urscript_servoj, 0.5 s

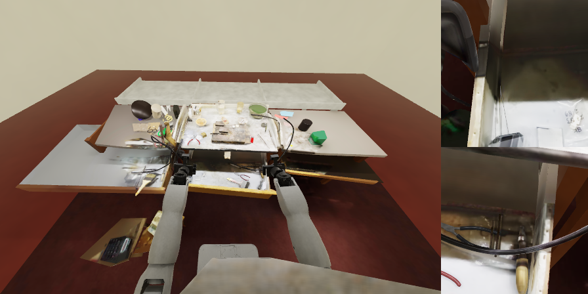R joints 7 -9 1 98 -1 -40 0, 591 -277 382, 78 -6 -62, 3 -99 14, 89. L joints -5 8 0 -96 -1 41 0, 598 292 380, 77 10 -63, -1 -99 -16, 89. Torso joints -170. Base. Camera 160 60 1114, 63 0 -77, 0 -100 0
servoj([0.1138, -0.1520, 0.0175, 1.7059, -0.0147, -0.6900, -0.0080]) # right
rq_move(2) # right
servoj([-0.0918, 0.1416, 0.0038, -1.6827, -0.0191, 0.7107, -0.0025]) # left
rq_move(3) # left
set_torso([-0.170])
set_base([0.000, 0.000, 0.0000])

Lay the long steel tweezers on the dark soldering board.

set_base([0.025, 0.002, 0.0000])
